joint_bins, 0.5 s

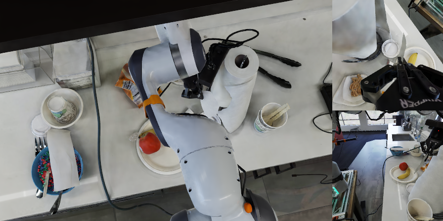R joints -5 31 -11 -71 -9 83 -54, 587 -197 212, -40 -16 -90, -61 79 12, 4. Camera 308 51 1199, 27 -12 -95, -43 -90 0

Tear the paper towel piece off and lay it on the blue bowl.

153 52 130 23 124 199 228 1
